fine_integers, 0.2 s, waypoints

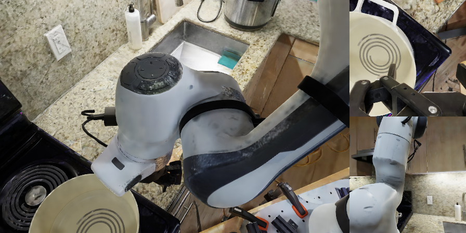R 240 411 399, 4 12 -99, -30 -94 -13, 82. Camera 22 424 939, 55 -22 -80, -38 -93 0
23965,41103,39861,-29779,4623,-380,8164

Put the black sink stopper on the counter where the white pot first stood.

32201,43196,43472,-28140,7800,531,8173
